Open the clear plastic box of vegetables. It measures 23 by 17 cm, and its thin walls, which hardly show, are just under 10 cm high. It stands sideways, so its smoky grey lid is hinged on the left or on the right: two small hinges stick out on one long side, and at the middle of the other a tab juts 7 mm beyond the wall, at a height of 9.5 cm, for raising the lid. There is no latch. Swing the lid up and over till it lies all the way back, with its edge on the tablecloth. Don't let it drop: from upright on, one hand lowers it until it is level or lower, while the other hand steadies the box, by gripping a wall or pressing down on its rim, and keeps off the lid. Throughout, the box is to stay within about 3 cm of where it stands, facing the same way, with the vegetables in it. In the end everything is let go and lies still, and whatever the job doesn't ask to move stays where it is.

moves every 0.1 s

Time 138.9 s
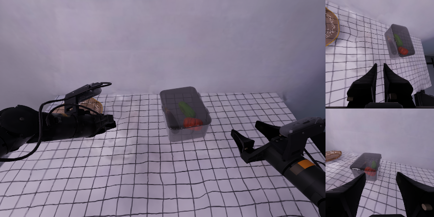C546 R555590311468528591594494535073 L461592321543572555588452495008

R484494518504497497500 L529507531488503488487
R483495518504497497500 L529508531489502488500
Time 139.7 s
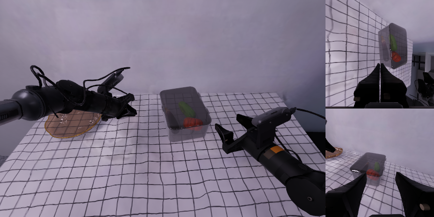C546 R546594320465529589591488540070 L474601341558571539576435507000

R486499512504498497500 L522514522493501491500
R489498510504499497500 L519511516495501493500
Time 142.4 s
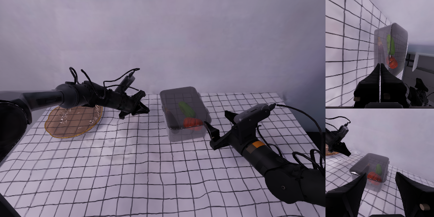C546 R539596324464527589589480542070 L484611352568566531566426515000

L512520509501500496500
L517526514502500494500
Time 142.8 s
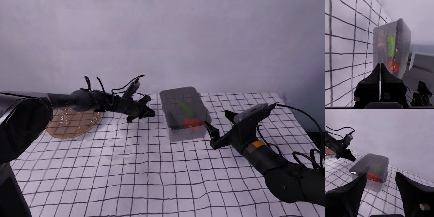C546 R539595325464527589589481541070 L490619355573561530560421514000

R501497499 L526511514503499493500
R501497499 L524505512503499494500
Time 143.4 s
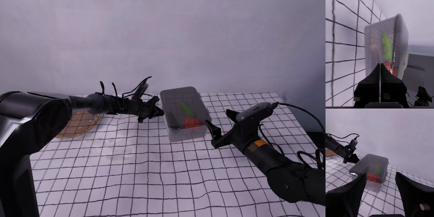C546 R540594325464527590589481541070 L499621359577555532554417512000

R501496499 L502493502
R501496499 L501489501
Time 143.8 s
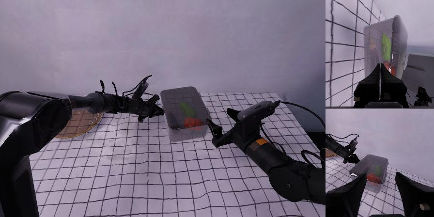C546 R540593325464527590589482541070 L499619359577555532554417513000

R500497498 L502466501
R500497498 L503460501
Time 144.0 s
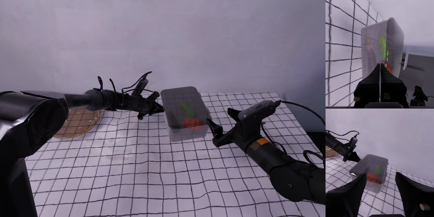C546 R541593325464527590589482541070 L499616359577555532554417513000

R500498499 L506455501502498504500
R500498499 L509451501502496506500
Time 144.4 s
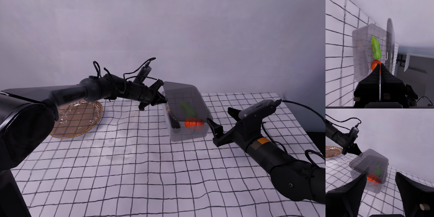C546 R541592325464527590589481541070 L502602360574558534558419513000

R500499498 L513461503505493511500
L512463504505492511500
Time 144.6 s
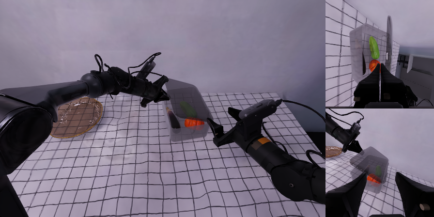C546 R541592325464527589589481541070 L505599359571561535561422513000

R499500501500501499500 L515461506506491511500
R499500504 L518461507507491512500
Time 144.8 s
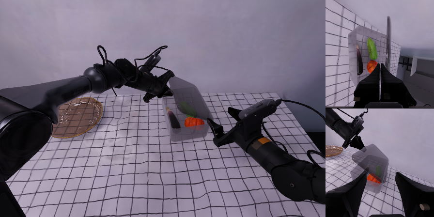C546 R541592325465527590589480541070 L509593360564566539567427514000

R499500504 L516464507507491510500
R499502510501503501500 L520466508507491511500
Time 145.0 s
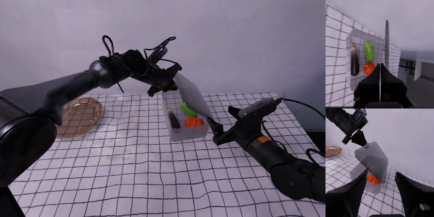C546 R541592325465527590589480540070 L512587361558568544571431514000

R497504515501503501500 L522472508507492512500
R498502516502503501500 L520479507505493510500
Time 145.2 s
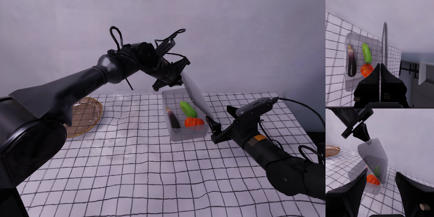C546 R540593328466527590590480539070 L517582362552570549574435514000

R498501518502504502495 L518485506505493510500
R498501519502504502495 L516489506504494508500
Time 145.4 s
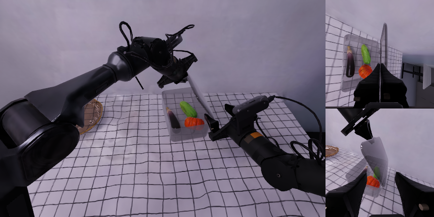C546 R540593330467526591590479538067 L520580362547572551577438515000

R499501519502504502500 L516490506504495507500
R501500513502504502500 L509492506504496505500
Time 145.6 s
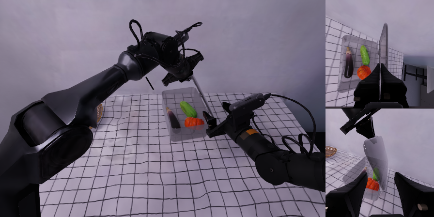C546 R539593333468526591591479537066 L523579362543573553579441516000

R501500512502504502479 L507494505503497504500
R501501512502504502479 L506495505503497504500
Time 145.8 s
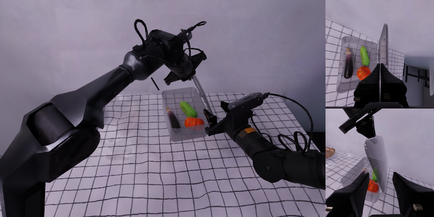C546 R539593335470525592591479536052 L524578363541573554581443516000

R500501513502504502488 L506494505503497503500
R500501512502503501500 L506494504503497503500
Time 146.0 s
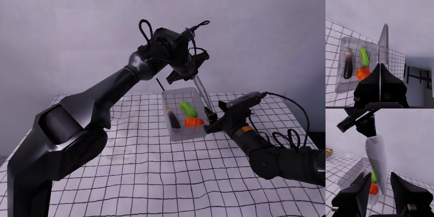C546 R539594336471524593592479534046 L526578363539574555582445516000

R500501511501503501500 L505495504503498502500
R501501510501503501478 L503495503503498502500
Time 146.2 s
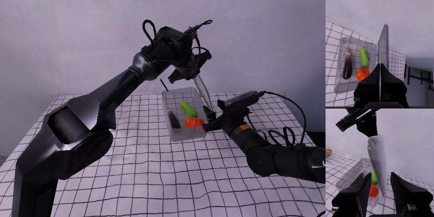C546 R538594338471524593592479534041 L527577363538574556582446516000

R502501510501503502478 L501497503
R502501508501503502488 L499496503
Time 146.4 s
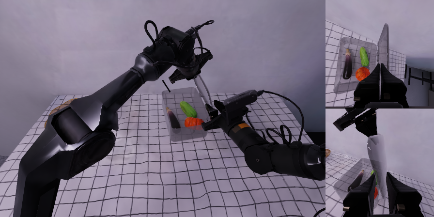C546 R538594339472524593592479533025 L527578363537574556583446516000

R502500505501503501500 L499496503
R502500503 L499496503
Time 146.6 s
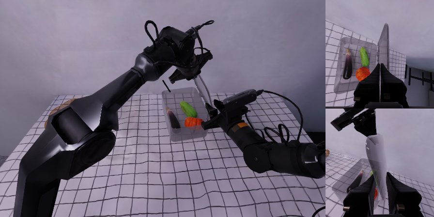C546 R538594340473523593592479532025 L527578363537574556583447517000

R502500502 L499496504
L499496503
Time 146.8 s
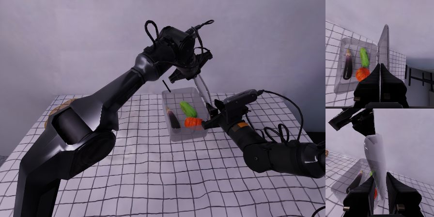C546 R539594340474523594593480531025 L527577363536574557583447517000

L500497502
L500498502
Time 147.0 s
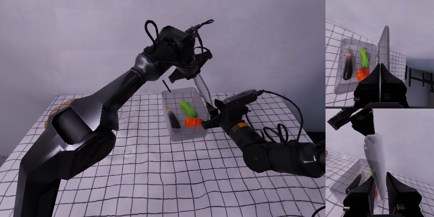C546 R539594340474523594593480531025 L527577364536574557583447517000

L501498501
hold
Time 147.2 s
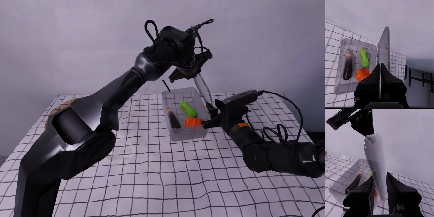C546 R539594340475523594593480530025 L527577364536573558583446517000

hold
hold
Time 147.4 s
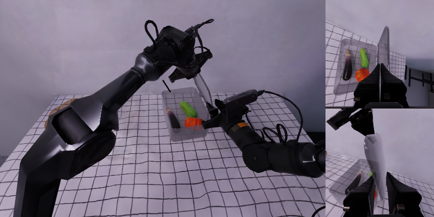C546 R539594341475523594593480530025 L527577364536573558583446516000

hold
hold
L490503499499500502514
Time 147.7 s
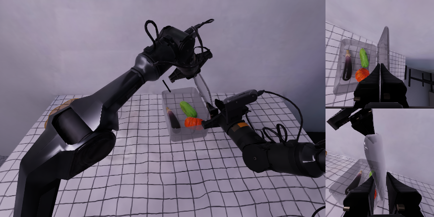C546 R539594341475523594593480530025 L527577364536573558583446516000

L480506497499500504508
L468513495498500507517
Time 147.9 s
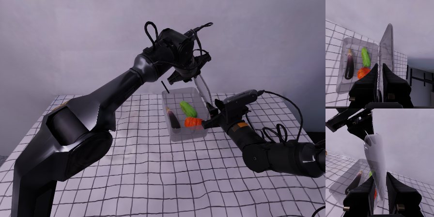C546 R539594341475523594593480530025 L525579363535575556584449517011

L460514496498500509511
L456515497499500511507
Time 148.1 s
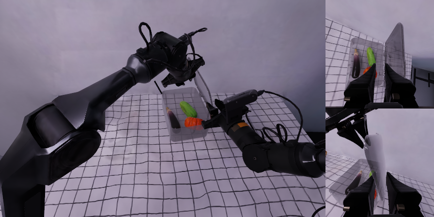C546 R539594341475523594593480530025 L519582362531578555586453518019

L465510498500500509500
L469516498499501510515
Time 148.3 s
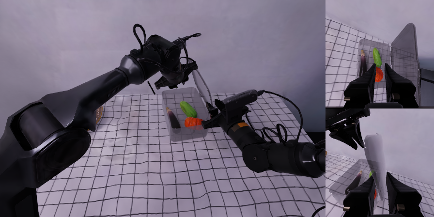C546 R539594341475523594593480530025 L515584361527579555588457518019

L470522498498501512515
L467529497498501514508
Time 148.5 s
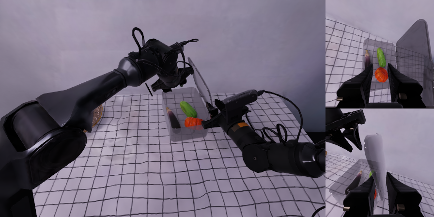C546 R539594341475523594593480530025 L510589360522582553592464518033

L471534498497500516500
L476537499497500517500
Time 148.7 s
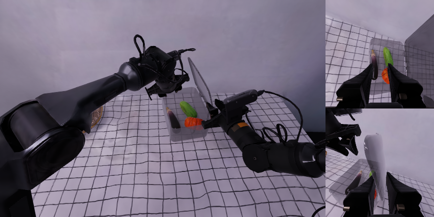C546 R539594341475523594593480530025 L506594360516584552594472518033

L481536500497500516500
L485543498496499516500
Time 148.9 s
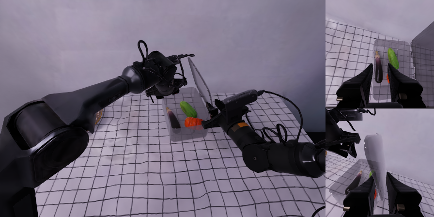C546 R539594341475523594593480530025 L503599361509585553596479517033

L490545496495499515500
L493541495495499514500
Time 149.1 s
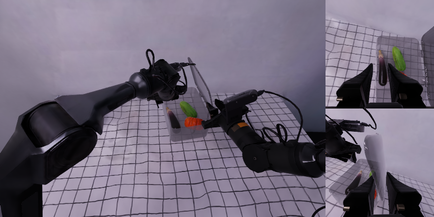C546 R539594341475523594593480530025 L503606361503586551598486517033

L493532496496499511500
L493526496497499508500
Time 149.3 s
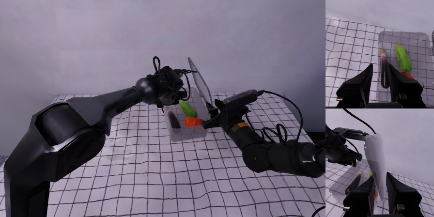C546 R539594341475523594593480530025 L503610361499587550598492517033

L494521497498498505500
L495519497498499504500
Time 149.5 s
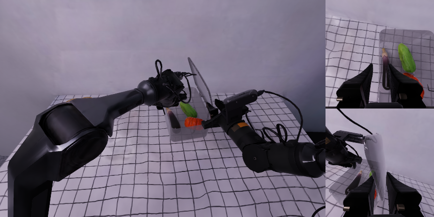C546 R539594341475523594593480530025 L502612361497587550598493517033

L497518497498499503500
L497516498
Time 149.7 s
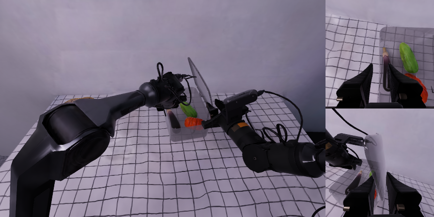C546 R539594341475523594593480530025 L502615360496587549598495518033

L497514498
L497514498
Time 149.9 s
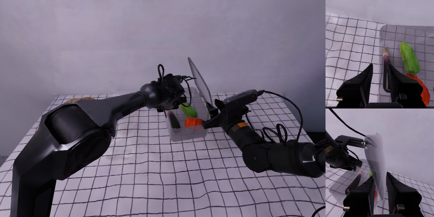C546 R539594341475523594593480530025 L502616360496587549598495518033

L497514498
L497514497
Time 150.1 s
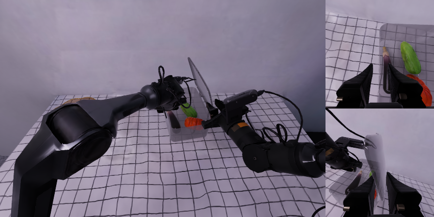C546 R539594341475523594593480530025 L502618361496587549598495518033

L497511497498499502488
L497508497498499501488
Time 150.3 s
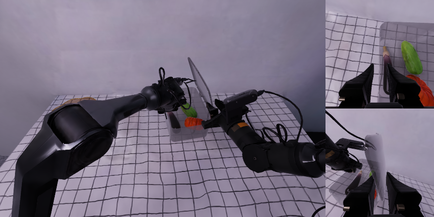C546 R539594341475523594593480530025 L502619360495587549598495518026

L497506497498500501493
L497505498
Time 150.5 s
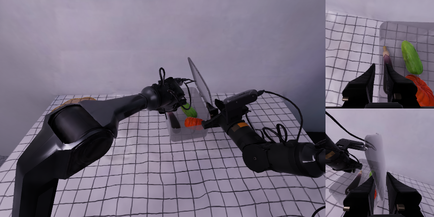C546 R539594341475523594593480530025 L502619360495587549598495518022

L496505498
L496505497
L496504498499499501478
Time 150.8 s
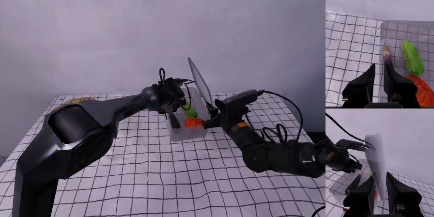C546 R539594341475523594593480530025 L502620360495587549598496518016

L498503498499499501478
L498501499499499501491
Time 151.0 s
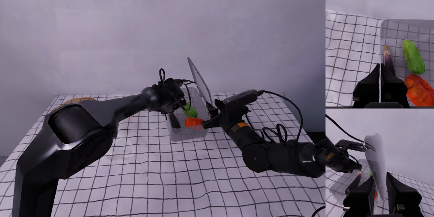C546 R539594341475523594593480530025 L502620360495587549598496518002

hold
hold
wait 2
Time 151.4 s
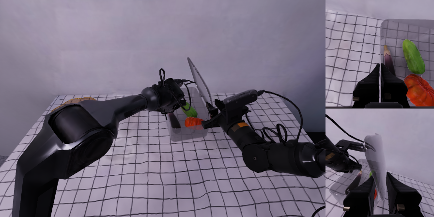C546 R539594341475523594593480530025 L502620360495587549598496518002

hold
hold
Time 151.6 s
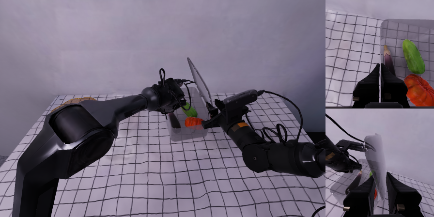C546 R539594341475523594593480530025 L502620360495587549598496518002

hold
hold
R503499501500500502495
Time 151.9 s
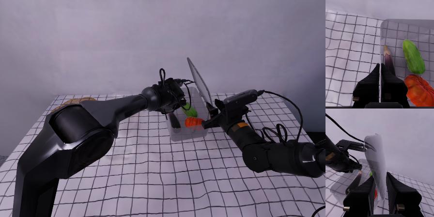C546 R539594341475523594593480530025 L502620360495587549598496518002

R505499502499500503495
R508499503498501507495
